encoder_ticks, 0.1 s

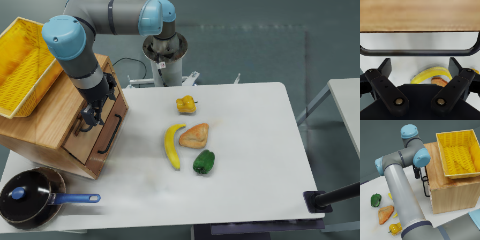R joints 116 -101 -86 -83 91 104, 571 129 271, 0 0 -100, -98 -19 0, 88. Camera 787 497 887, -42 -22 -88, -45 89 -1
3362,899,1074,1101,3078,3235,88

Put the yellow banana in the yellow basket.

3368,900,1082,1093,3078,3241,83
